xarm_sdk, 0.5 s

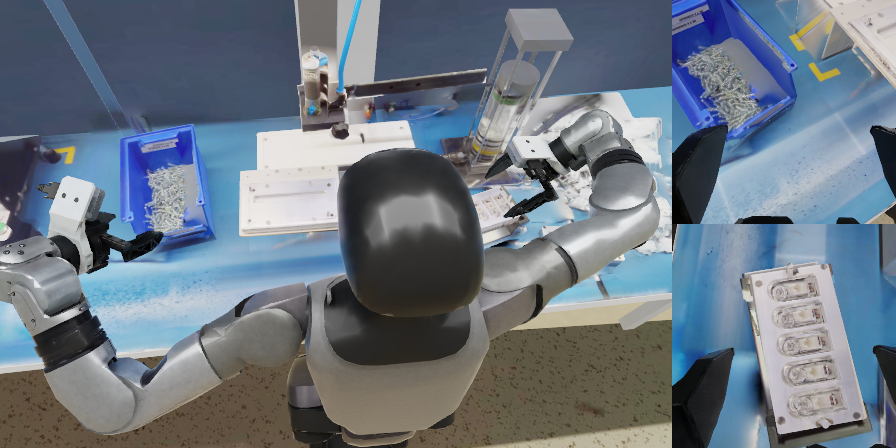R 252 -246 126, -7 61 -79, 99 13 1, 81. L 166 348 210, 70 -39 -60, -46 -89 4, 81. Camera -185 74 740, 54 -3 -84, -6 -100 0
right.set_servo_cartesian([252.2, -245.6, 126.2, 179.1, -38.2, 97.8])
right.set_gripper_position(850)
left.set_servo_cartesian([166.2, 347.8, 209.9, 176.4, -52.9, -24.3])
left.set_gripper_position(850)

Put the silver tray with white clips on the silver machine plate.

right.set_servo_cartesian([253.2, -233.4, 107.9, 181.1, -32.0, 104.3])
left.set_servo_cartesian([166.2, 347.8, 209.9, 176.4, -52.9, -24.4])
